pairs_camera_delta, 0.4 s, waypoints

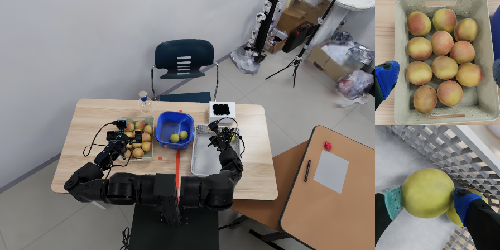R 186 67 1327, 6 1 100, 83 -56 -5, 46. L -296 39 1162, 1 -27 96, 100 -1 -2, 93. Camera 1231, 2 -49 -87

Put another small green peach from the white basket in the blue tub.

R: position x=-45 y=-28 z=-92 rotation rx=+0.0 ry=-2.6 rz=+2.6 grip=-7 | L: position x=+5 y=+5 z=+2 rotation rx=+0.2 ry=+0.6 rz=-0.2 grip=+1
